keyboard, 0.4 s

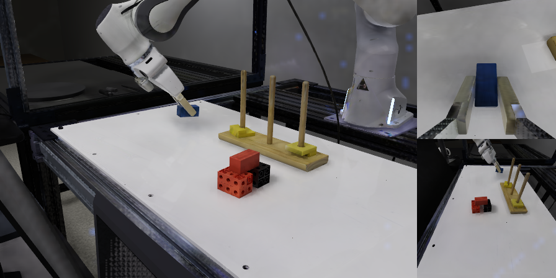R -60 302 1094, 57 77 29, 44 1 -90, 29. Camera 352, 0 34 94, 100 0 0

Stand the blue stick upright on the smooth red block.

> d12 r14 s41 k3 e7 j8 x29
